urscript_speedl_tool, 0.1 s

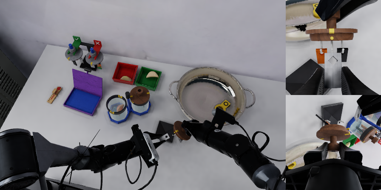R 158 682 249, -38 74 56, -81 -56 19, 26. L 59 694 204, 84 40 37, 40 1 -92, 17. Camera 796, 0 88 48, 100 0 0

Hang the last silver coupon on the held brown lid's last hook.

speedl(in_tool([0.000, 0.000, 0.000, 0.00, 0.00, 0.00]), a=5) # right
rq_move(255) # right
speedl(in_tool([0.004, -0.003, 0.003, 0.00, 0.00, 0.00]), a=5) # left
rq_move(228) # left
